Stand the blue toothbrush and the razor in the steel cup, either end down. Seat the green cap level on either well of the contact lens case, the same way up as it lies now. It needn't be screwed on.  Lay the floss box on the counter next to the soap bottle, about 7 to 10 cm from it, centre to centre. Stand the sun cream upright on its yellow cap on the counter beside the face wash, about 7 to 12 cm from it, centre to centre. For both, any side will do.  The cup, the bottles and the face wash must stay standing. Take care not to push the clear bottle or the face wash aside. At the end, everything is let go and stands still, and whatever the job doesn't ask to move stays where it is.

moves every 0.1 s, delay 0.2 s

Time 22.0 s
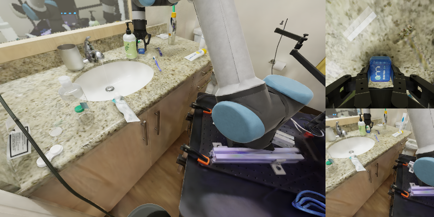C546 R471587466503598479599500515037

R500500500500500500515
hold
hold
hold
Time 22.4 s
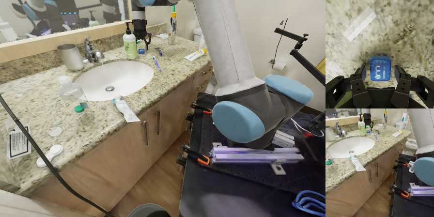C546 R471587466503598479599500515053

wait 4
R500495500
R500491500
R505480502498499500487
R510469504496498499487
R519459509492496499487
R528454512488495498490
R530459513487495498500
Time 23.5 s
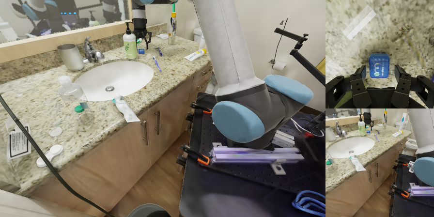C546 R473583466504597477599500516044

R529466512488495498500
R521477509491496499500
R514485506495498499500
R508492504497499500500
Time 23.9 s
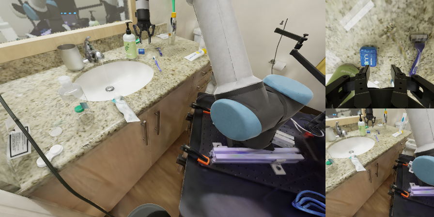C546 R480574469507594467598499520040

R504495503
R502497503
R501498502
R500499502
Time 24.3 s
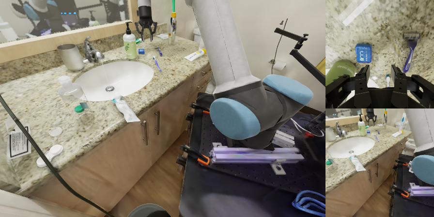C546 R481572469508593464598500521040

hold
hold
hold
hold
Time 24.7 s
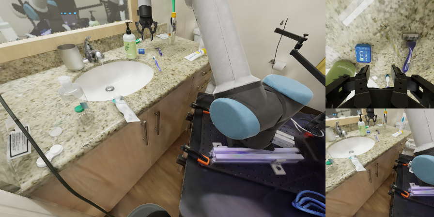C546 R483572471508593464598500521040

hold
R518505508498499499500
R551514521495497499500
R568519527493497498500
R561516524493497499500
R544512516495498499500
R526507508497499499500
R513504504
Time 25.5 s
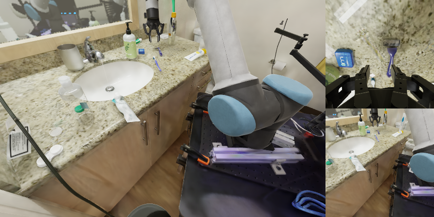C546 R495576476509591460597500523040

R506502501
R503501500
R502501499
hold
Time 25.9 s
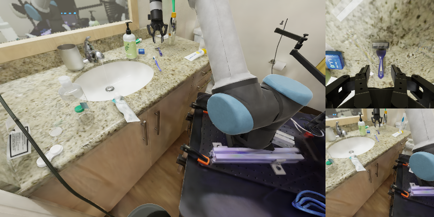C546 R498576477510591459597500524040

hold
hold
hold
hold
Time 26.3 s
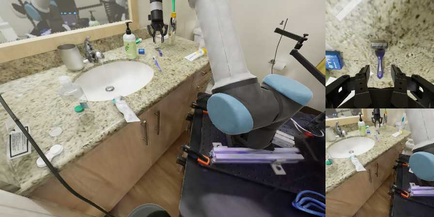C546 R499577477510591459597500524040

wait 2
R500508497
R502527490
R503536486
R502532487
R501522490
R500512494
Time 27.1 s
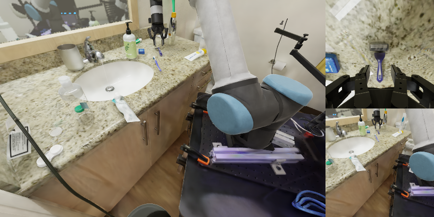C546 R500584474510591459597500524040

R500505496
R499501498
hold
R499497501
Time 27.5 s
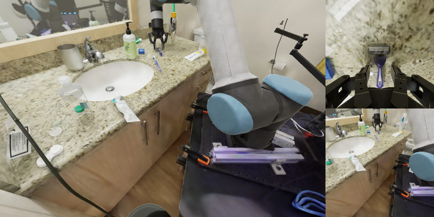C546 R500587473510591459597500524040

R499497501
R500497502
R500498502
hold
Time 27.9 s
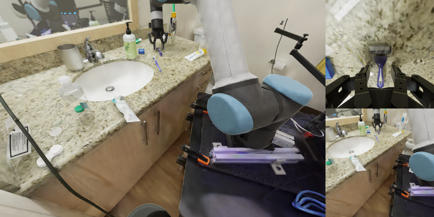C546 R500587473510591459597500524040

hold
hold
R501502500
R501503500
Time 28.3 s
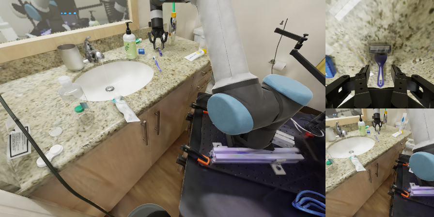C546 R499586473510591459597500524040

R501503499
R501502499
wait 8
R500499501500501500460
R499499501500501500460
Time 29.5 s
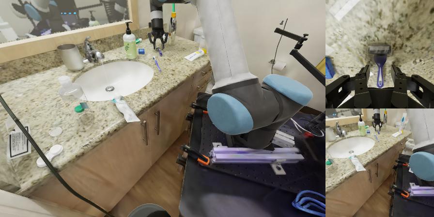C546 R500586473510591459597500524040

R499499501500501500460
hold
R499500500500500500472
R500500500500500500486
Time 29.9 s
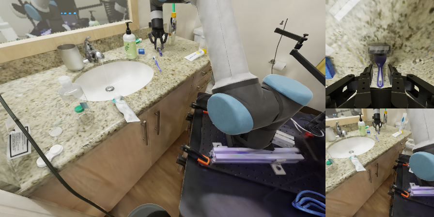C546 R500586473510591459597500523012

R500501500500500500490
R500501500500500500490
R500501500500500500490
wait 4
R500494500
R500488500
R496475494502499502490
R493462488505498503490
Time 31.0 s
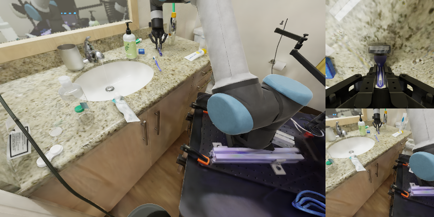C546 R500586473510591459597500523011

R484452473512496506490
R476447459519494509490
R470444448524493511490
R466444440528492513490
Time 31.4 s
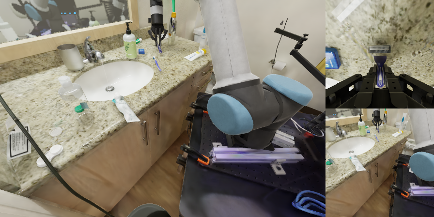C546 R497576468507594467597502525011

R473456451522493510490
R472456448523493511490
R471455446524492511490
R467451441526492512490
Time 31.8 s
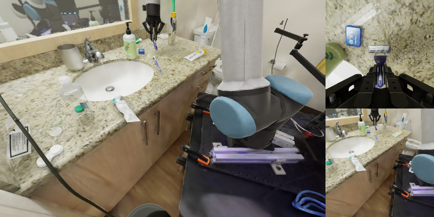C546 R490565456499599486595505532011

R464447436528491513490
R472458449522493511490
R472457448523493511490
R471455446524493511490
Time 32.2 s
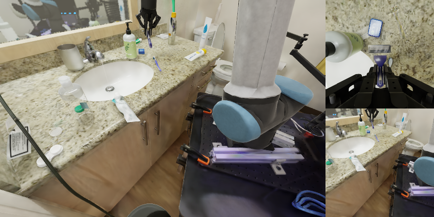C546 R482554443490599507592507539011

R468451441526492512490
R465446436528491513490
R473457449522493511490
R473457448523493511490
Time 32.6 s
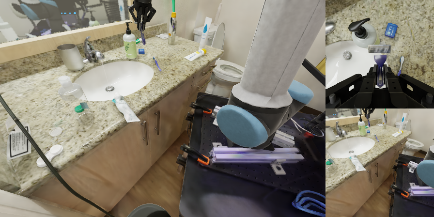C546 R475545431481595524589507546011

R472456447523493511490
R475460452521494510490
R477463457519494509490
R485473469514496507490
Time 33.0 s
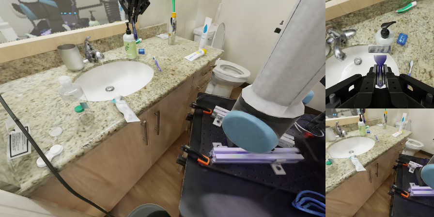C546 R469535419470587540585506552011

R491482479509497504490
R495489488505499503490
R498494493
R499496496
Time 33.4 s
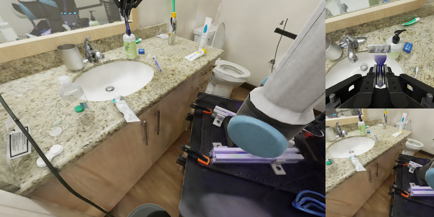C546 R465529412464580548583504555011

R500497497
R500498498
R500499499
R500499499
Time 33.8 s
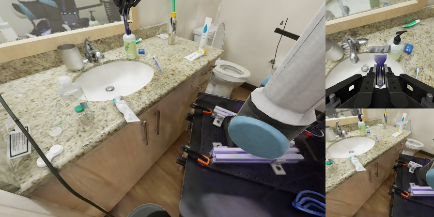C546 R465528412464580548583504555011

R500500500
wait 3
R493500502501499500490
R472498507503499500490
R441497513506498501490
R406498516509497502490
R373502513511496504490
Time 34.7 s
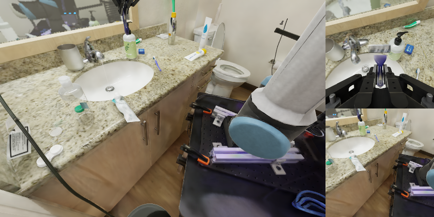C546 R461528412463579549583504556011

R392504509510497503490
R377511500511497505490
R371520489511497506490
R397518488509497505490
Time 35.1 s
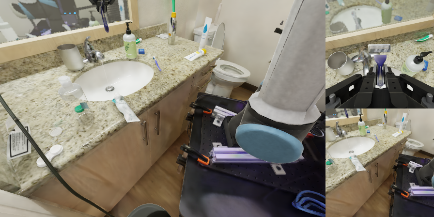C546 R431528415460573555581501559011

R394524479509497505490
R404526475508497505490
R420524476506498505490
R442519481504499504490
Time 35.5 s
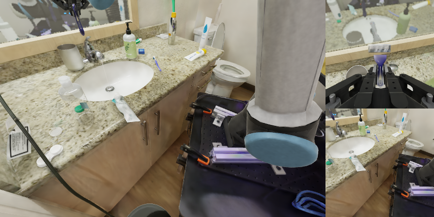C546 R406534411455567559580500561011

R464512488503499503490
R481507493
R490504497
R495502499
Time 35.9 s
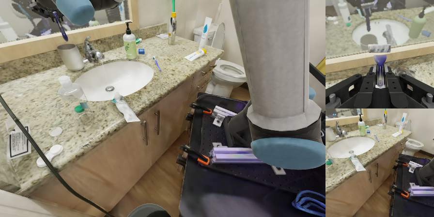C546 R395537407453564561579500561011

R497501500
R498501500
hold
hold
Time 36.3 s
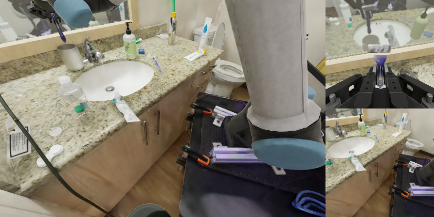C546 R394537407452563561579500561011

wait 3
R498526503
R494574506
R494598507
R496588506
R499564504
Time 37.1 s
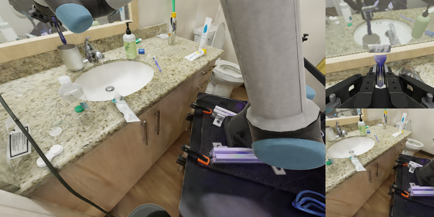C546 R393550407452563561579500562011

R501538503
R502520502
R502511502
R502506501
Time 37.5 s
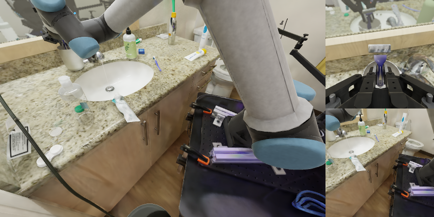C546 R392561408452563561579500562011

R501502501
hold
R500497500
R500497500
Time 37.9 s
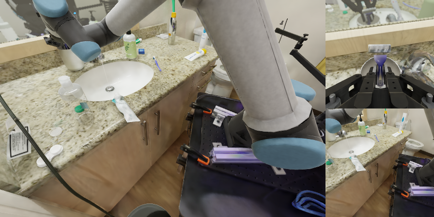C546 R393563408452563561579500561011

R500497500
R500496500
R500496500
R499496500
R499496500
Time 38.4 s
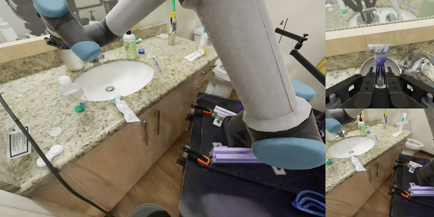C546 R393563408453564561579500561011

R499497500
R499498500
hold
hold
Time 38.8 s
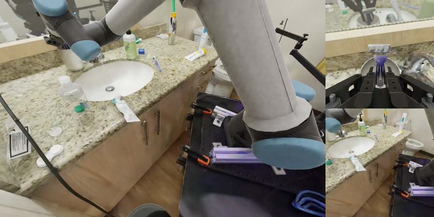C546 R393563408452563561579500561011

hold
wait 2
R500501500500500500517
R500501500500500500517
R500501500500500500517
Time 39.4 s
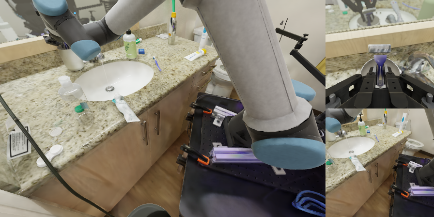C546 R392562408452563561579500561011

R500501500499500499517
R500501500499500499511
hold
hold
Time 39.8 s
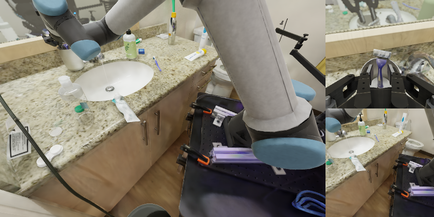C546 R392562408453564561579500561028

hold
hold
hold
hold
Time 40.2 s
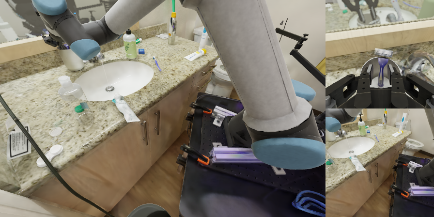C546 R392563408453564561579500562028

hold
R503495497
R505491495
R509479488
R514470482
R521458478498501499512
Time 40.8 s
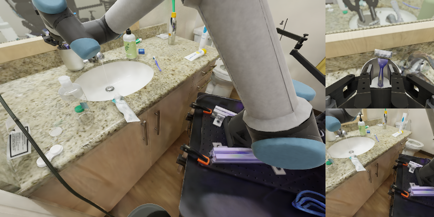C546 R393561408453564561579500561028

R528449476495502497512
R542446478489503494512
R553445480483505491512
R563447481477506488500
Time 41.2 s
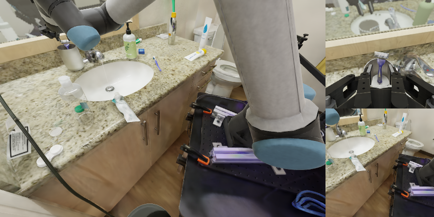C546 R398550403454566560580501561037

R571449483474507487500
R575451484471507486500
R559463488478506489500
R560463488477506488500
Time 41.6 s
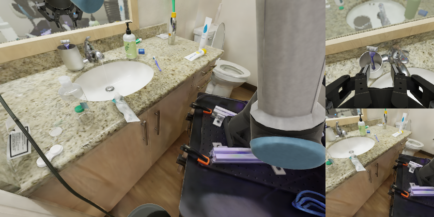C546 R413537400464580548583504556040

R561461488477506488500
R566457487474507487500
R570454487473508486500
R572452486472508486500
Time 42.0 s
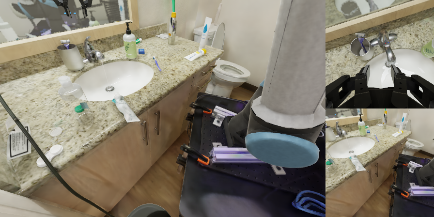C546 R428527397475591532586506551040

R562459488476507488500
R551466490480505490500
R534477493486504494500
R521486496492502496500
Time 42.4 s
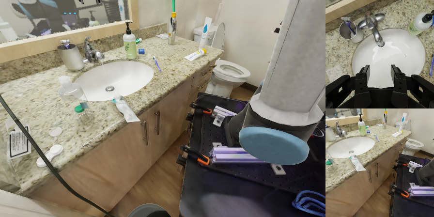C546 R444517394487598513590506544040

R511493498495501498500
R505497499
R502499499
hold
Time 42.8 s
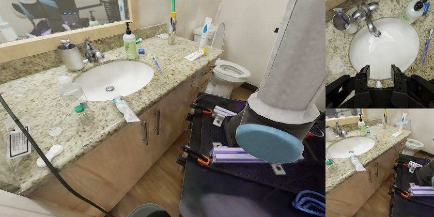C546 R449513393490599506591506542040

hold
hold
hold
R506516514498501497500
